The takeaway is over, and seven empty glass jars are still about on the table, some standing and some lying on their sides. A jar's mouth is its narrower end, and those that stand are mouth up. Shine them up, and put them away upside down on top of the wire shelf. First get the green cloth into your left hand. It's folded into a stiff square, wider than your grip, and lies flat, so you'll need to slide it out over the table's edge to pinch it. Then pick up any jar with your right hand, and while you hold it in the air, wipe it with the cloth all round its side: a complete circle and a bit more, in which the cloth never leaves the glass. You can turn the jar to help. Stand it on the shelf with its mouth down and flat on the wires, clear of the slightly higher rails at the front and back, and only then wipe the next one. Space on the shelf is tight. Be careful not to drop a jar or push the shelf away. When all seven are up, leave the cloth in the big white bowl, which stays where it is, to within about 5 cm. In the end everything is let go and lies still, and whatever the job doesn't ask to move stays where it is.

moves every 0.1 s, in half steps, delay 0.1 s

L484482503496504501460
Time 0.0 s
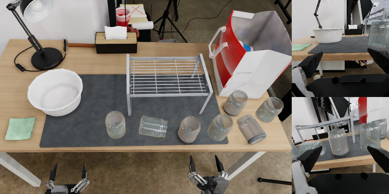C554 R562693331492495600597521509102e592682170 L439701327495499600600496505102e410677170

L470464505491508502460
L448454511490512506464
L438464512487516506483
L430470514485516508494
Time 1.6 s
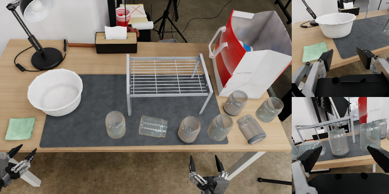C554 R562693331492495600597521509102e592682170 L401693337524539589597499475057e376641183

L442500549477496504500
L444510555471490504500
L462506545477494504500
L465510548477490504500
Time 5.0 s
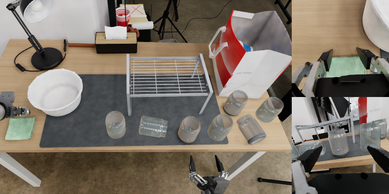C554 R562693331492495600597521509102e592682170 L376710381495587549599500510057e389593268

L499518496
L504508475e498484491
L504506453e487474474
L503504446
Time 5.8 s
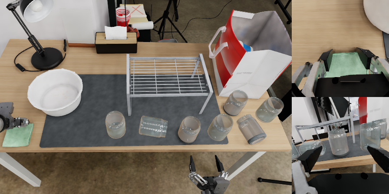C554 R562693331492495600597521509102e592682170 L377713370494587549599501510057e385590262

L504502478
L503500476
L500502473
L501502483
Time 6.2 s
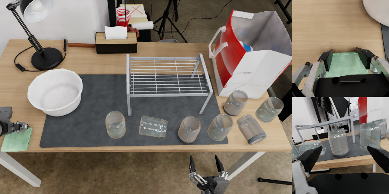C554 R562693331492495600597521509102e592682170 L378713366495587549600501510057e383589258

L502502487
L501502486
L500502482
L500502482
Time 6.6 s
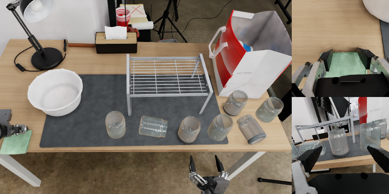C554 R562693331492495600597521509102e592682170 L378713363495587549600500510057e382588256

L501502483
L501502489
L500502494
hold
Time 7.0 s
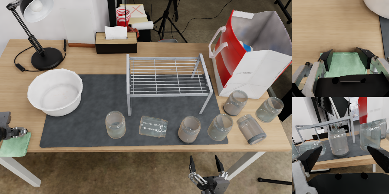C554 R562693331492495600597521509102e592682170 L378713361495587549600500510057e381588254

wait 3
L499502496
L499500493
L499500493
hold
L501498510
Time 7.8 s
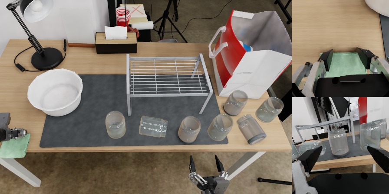C554 R562693331492495600597521509102e592682170 L378713360495587549600501510057e381587253

L499494520
L501466516
L500440506
L505438485502488493489
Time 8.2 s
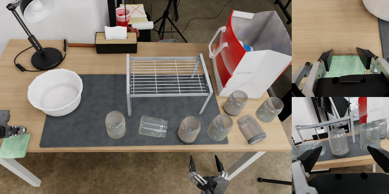C554 R562693331492495600597521509102e592682170 L378709361494587549600501510057e381586253

L511452464502476487489
L517476450500468482492
L521484454500466482500
L520490456501468483500e484502455
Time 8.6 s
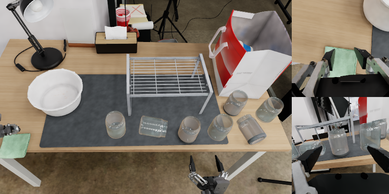C554 R562693331492495600597521509102e592682170 L379701354493587548596492528047e377584242

L520492456501468483500
L517496456501466483500
L517496458502466482500
L515498460507468481500e465566427
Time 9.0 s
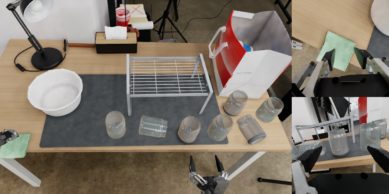C554 R562693331492495600597521509102e592682170 L381700345491588547584481551047e373587232

L515500463511468482500e461592414
L517502468515470481500
L517498474521472481500
L513504475524474482500e501492453
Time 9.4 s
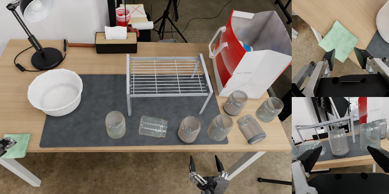C554 R562693331492495600597521509102e592682170 L382700338490585552567467567047e367600217

L510504475525474483500
L498510467524478484500
L497514470526480485500
L493518471526482485500e503496479
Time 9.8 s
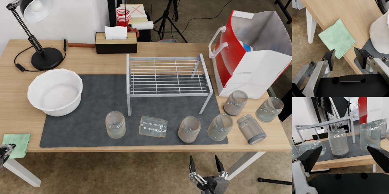C554 R562693331492495600597521509102e592682170 L383700334490574566549446568047e368596211

L499520474526484485500e497514479
L497518481529484485500
L497518484531486483500
L495520483531488483500
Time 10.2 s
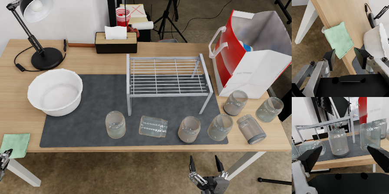C554 R562693331492495600597521509102e592682170 L383702331489559580535427558047e368597208

L491518487531490483500
L488518489534490484500
L486516491535490482500
L489516494541490480500e502602466
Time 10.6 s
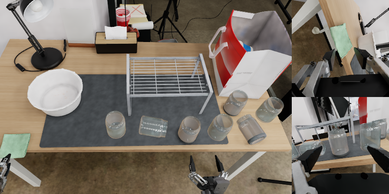C554 R562693331492495600597521509102e592682170 L381705329489544589524414545047e367608203

L493518495548492476500e508626458
L500524497555492472500e517652456
L507530499560494468500e535690434
L528536507553498469500e539686444
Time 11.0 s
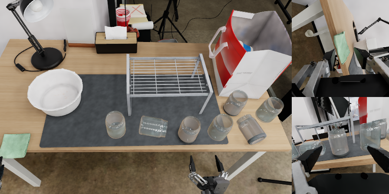C554 R562693331492495600597521509102e592682170 L374704326486530594518407533047e369618195

L551544519547502469500e548690455
L556542527541504471500e556680464
L545536530533504476500e557654474
L512524519519500486500
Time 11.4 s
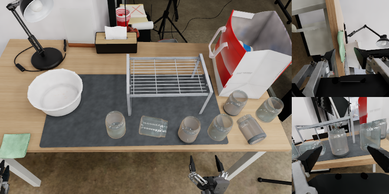C554 R562693331492495600597521509102e592682170 L379710327489508599504400509047e375642186

L487506509513498494500
L493506504506498498500e528540483
L496504501e521526484
L493496498
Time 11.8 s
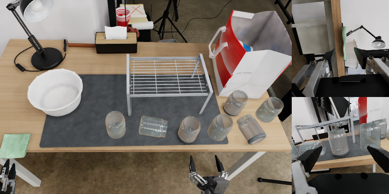C554 R562693331492495600597521509102e592682170 L380712329489501599499400501047e381655184

L496498498
hold
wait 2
L499500517
L500500530
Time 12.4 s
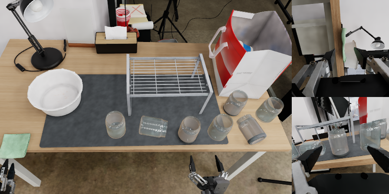C554 R562693331492495600597521509102e592682170 L379712329489501599499400501047e383657183

L500498533e530546497
L500500527e539552490
L492498515
L494494514
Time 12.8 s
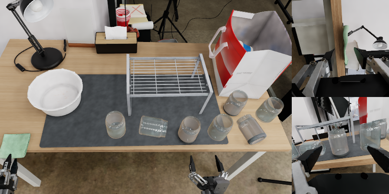C554 R562693331492495600597521509102e592682170 L379712335489501599499400501047e387663183

L498500515e523528498
L501502516e529534496
L495498515
L493494517
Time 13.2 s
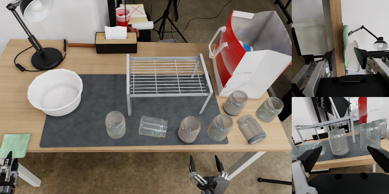C554 R562693331492495600597521509102e592682170 L379712337489501599499400501047e391668183

L498498513
L501502507500502500460e519520497
L501502501500502500460e519518494
L494500500500498500465
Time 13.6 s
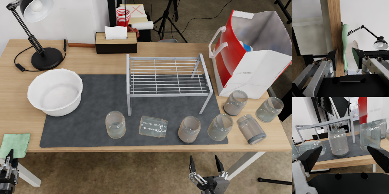C554 R562693331492495600597521509102e592682170 L379712339490501599499400501026e392670184

L497498500501498501484
L500502500500500500494
L500504500500500500494
L500504500499500501494
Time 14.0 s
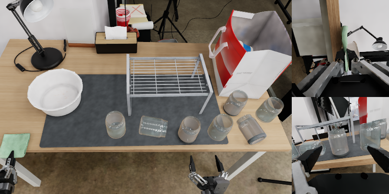C554 R562693331492495600597521509102e592682170 L379711339489500599499400500007e393671183

hold
hold
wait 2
L501462501
L505420503
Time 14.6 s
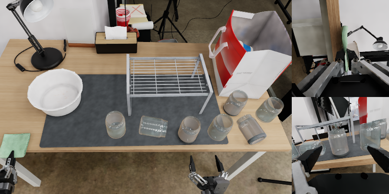C554 R562693331492495600597521509102e592682170 L379711339489501599499400501007e393670183

L530388503503510500494
L556380503504518502494
L568388501503520503495e482458476
L574390499505522503495e486462478
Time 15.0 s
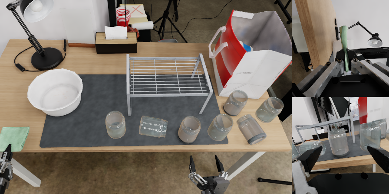C554 R562693331492495600597521509102e592682170 L385693340496503600500400503007e388661179

L572390497505522503495
L572392497503520503495
L562408498503518503495
L554426497504516502495
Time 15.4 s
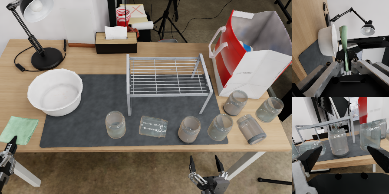C554 R562693331492495600597521509102e592682170 L399675339510502600502400502007e385654176

L527458500504508502495
L511478501
L503490500
L503492500
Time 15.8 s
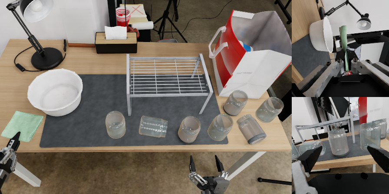C554 R562693331492495600597521509102e592682170 L403669339514502599503400501007e383651175

L503490500
L503490500
L501494501
L500496500
hold
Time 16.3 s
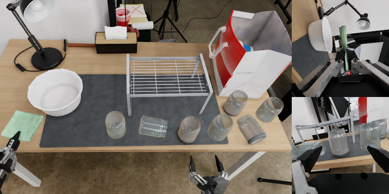C554 R562693331492495600597521509102e592682170 L404668339515501599503400500007e383651175

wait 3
Le500498500
L496496498499500501495e497492497
L489494497497500505495e495484497
L485488495497500508495e490476495
L482486495495500512495e488468495
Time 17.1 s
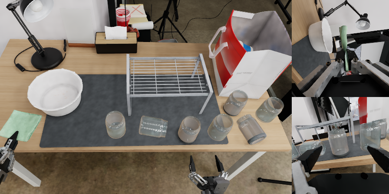C554 R562693331492495600597521509102e592682170 L402667338515502599506400501007e383649175

L482480495495502515495e486460496
L483476496496502517495e483454499
L486472499495504518495e482448500
L493470501492506521495e480442504
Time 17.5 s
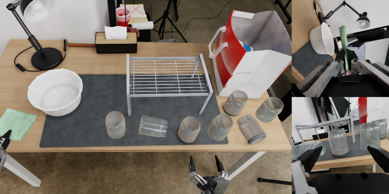C554 R562693331492495600597521509102e592682170 L399662338515507599516401504007e380640174

L501466504493508522495e480438510
L515464508493510522495e479438516
L526466511493512522495e477438523
L540464515493514522495e478438530
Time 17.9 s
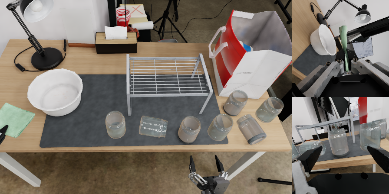C554 R562693331492495600597521509102e592682170 L400656339519515597532406508007e375629177

L554470519492516521495e478440538
L570470521493518519495e479446546
L584474522495522518495e480452553
L595480520495524515495e481460557
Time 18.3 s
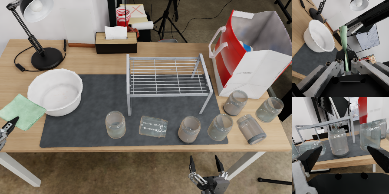C554 R562693331492495600597521509102e592682170 L411649343528523593547412508007e371617185

L604484517495524512495e484468560
L613488512497524511495e485478564
L620490506497526508495e488490564
L622492501497526505495e489500566
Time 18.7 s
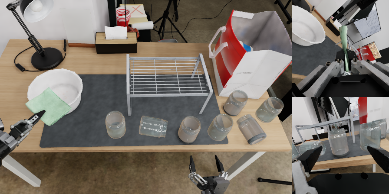C554 R562693331492495600597521509102e592682170 L432646346541528587555417501007e368612197

L619490498497524503495e492510563
L615490491496522498495e494520559
L610486485499520496495e497528554
L600484483499518493495e499534547
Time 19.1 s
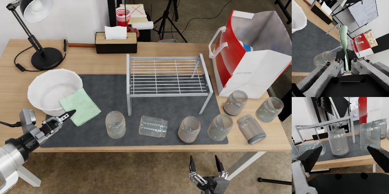C554 R562693331492495600597521509102e592682170 L456644345554531578556417494007e366615209

L588480481499516493495e501542540
L573480480499514490495e504552531
L565478480499510487495e504558523
L551480482499508487495e506558516
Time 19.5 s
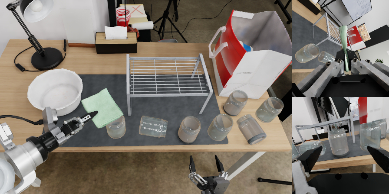C554 R562693331492495600597521509102e592682170 L473640342564528572550414488007e366623217

L536478484501506489495e508554509
L522478486499502490495e508552500
L513480488499500490495e510548496
L506480489501500489495e510546491
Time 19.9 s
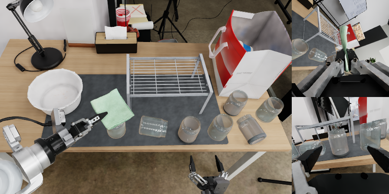C554 R562693331492495600597521509102e592682170 L479636339568523570543411487007e368633218

L498484491499498490495e511542488
L492488494498496491495e509536486
L492488494499496493495e509530486
L490492495500498494495e508526488
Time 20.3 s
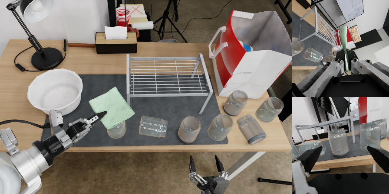C554 R562693331492495600597521509102e592682170 L479633337568519571538408488007e370641216

L492494497499498496495e506520489
L492498500e505514490
L496498498e503508495
Le502504496
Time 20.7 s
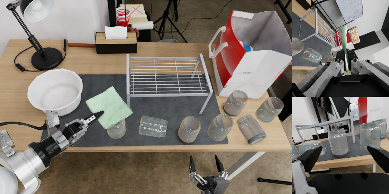C554 R562693331492495600597521509102e592682170 L477632337567517572536407489007e371645214

hold
hold
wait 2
R498506507501494499500 L500500500531506532495
R498512513503488497500 L500500500561514563495
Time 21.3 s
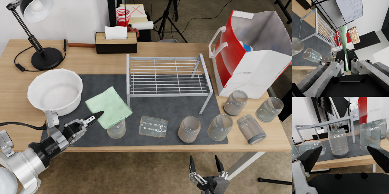C554 R561693331491495599597521510102e593682171 L477632337567517572540410484007e371645214

R502526520502482490500 L501504499569518575495
R502534523501480483500 L500506500568516576495
R503538521500482479500 L499504501568514576495
R502536520497484476500 L500502500569516575495
